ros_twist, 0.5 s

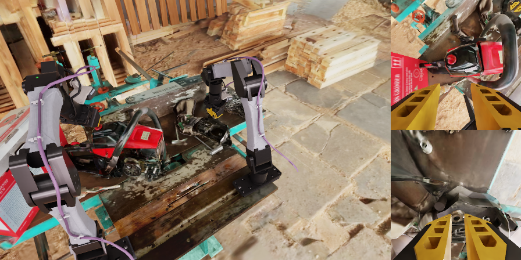R 379 -362 63, 1 -5 -100, -96 -28 0, 16. L 319 193 295, 38 -35 -86, -67 -75 1, 47. Camera -432 224 837, 65 -38 -66, -51 -86 0

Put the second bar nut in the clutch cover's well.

right_twist: {linear: {x: -0.069, y: 0.008, z: -0.043}, angular: {x: 0.00, y: 0.00, z: 0.00}}
right_gripper: {position: 0.000}
left_twist: {linear: {x: 0.000, y: 0.000, z: 0.000}, angular: {x: 0.00, y: 0.00, z: 0.00}}
left_gripper: {position: 0.046}
